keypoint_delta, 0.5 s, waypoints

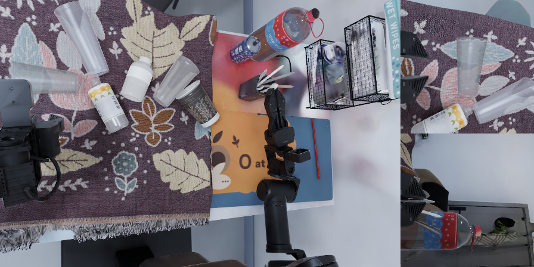R 551 712 180, -28 -16 95, 96 -5 28, 6. L -89 700 61, -3 95 31, 100 0 9, 27. Camera 859, 39 92 5, 92 -39 0

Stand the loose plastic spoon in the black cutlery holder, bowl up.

R501497497488500497514499505 L500500500505500500496500500
